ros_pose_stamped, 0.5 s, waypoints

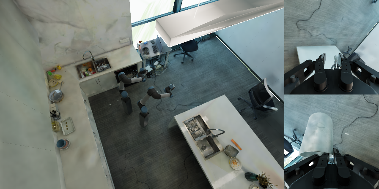R 753 -310 509, 47 26 -84, -88 20 -43, 10. L 623 81 640, 41 -57 -71, 87 0 50, 35. Camera -727 -806 2987, 35 29 -89, 64 -77 0
right_pose: {position: {x: 0.7532, y: -0.3103, z: 0.5085}, orientation: {x: -0.631, y: 0.724, z: -0.058, w: 0.272}}
right_gripper: {position: 0.0097}
left_pose: {position: {x: 0.6226, y: 0.0814, z: 0.6400}, orientation: {x: 0.707, y: 0.596, z: -0.029, w: 0.378}}
left_gripper: {position: 0.0353}

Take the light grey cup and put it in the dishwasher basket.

right_pose: {position: {x: 0.6720, y: -0.0740, z: 0.5415}, orientation: {x: -0.680, y: 0.615, z: 0.044, w: 0.397}}
right_gripper: {position: 0.0001}
left_pose: {position: {x: 0.6225, y: 0.0814, z: 0.6399}, orientation: {x: 0.707, y: 0.596, z: -0.029, w: 0.379}}
